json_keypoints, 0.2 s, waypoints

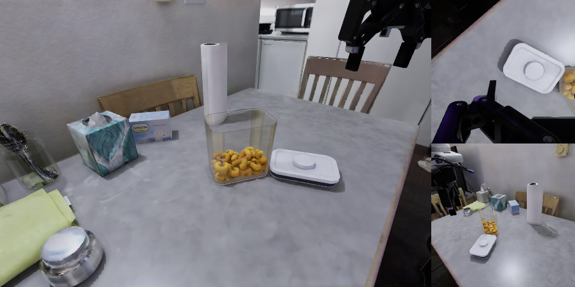R 429 -18 274, 0 0 -100, 61 79 0, 87. Camera 372 433 357, 60 -61 -52, -73 -69 -3
{"arm": {"points": [429.1, -18.0, 393.8, 395.9, -60.8, 274.0, 461.3, 24.5, 273.6]}}

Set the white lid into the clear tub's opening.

{"arm": {"points": [455.5, -23.6, 358.9, 413.6, -56.5, 238.7, 497.8, 10.3, 239.2]}}
